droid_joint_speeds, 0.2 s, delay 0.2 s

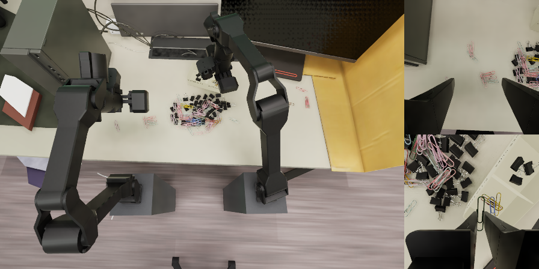R joints 20 128 115 -78 0 -85, 403 -82 78, -2 0 -100, 97 26 -2, 6. L joints 0 65 62 -60 0 0, 262 230 174, 45 0 -89, -1 -100 0, 60. Camera -46 -4 772, 32 -1 -95, -1 -100 1

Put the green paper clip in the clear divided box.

[-0.01, -0.04, -0.10, 0.13, 0.00, -0.01, 1.00, 0.00, 0.00, 0.00, 0.00, 0.00, 0.00, 0.30]
